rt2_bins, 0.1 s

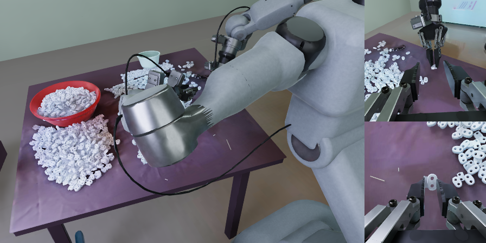R 411 117 87, -28 51 -81, 95 0 -33, 18. L 361 240 204, 45 -83 -34, -88 -47 0, 33. Camera -405 691 784, 68 -37 -64, -47 -88 0

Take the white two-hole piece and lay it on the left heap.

0 125 133 134 137 148 116 225 128 128 128 128 128 128 172
